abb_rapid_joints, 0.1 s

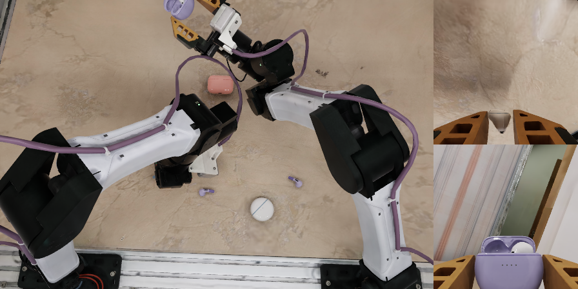R joints 33 134 81 80 -29 -9, 459 86 245, 40 83 40, 77 -54 34, 49. L joints -47 110 74 -73 -10 28, 201 130 39, -9 35 -93, -98 -21 2, 15. Camera 18 16 802, 31 0 -95, 4 -100 1
T_ROB_R: MoveAbsJ [32.7,134.0,81.3,80.1,-28.6,-8.7], vmax, fine, tool0;
T_ROB_R: g_MoveTo 49.1;
T_ROB_L: MoveAbsJ [-47.2,109.8,73.6,-72.9,-9.5,28.0], vmax, fine, tool0;
T_ROB_L: g_MoveTo 14.8;

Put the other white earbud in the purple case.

T_ROB_R: g_MoveTo 41.9;
T_ROB_L: MoveAbsJ [-47.1,107.1,74.8,-75.7,-9.4,28.2], vmax, fine, tool0;
T_ROB_L: g_MoveTo 11.3;
